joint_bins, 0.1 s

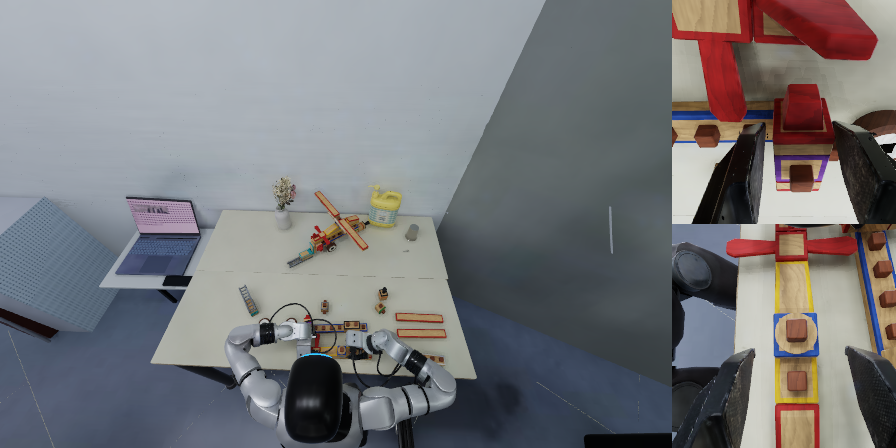R joints -32 -78 38 -36 43 31 44, 191 -76 88, 1 69 -73, 100 -2 0, 50. L joints -75 54 -82 -23 33 -8 -73, 253 82 43, 26 1 -96, -5 100 0, 38. Camera -57 -44 1066, 65 2 -76, 3 -100 -1

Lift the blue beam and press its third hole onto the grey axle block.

128 128 128 128 128 128 128 158 128 128 127 129 129 128 129 116
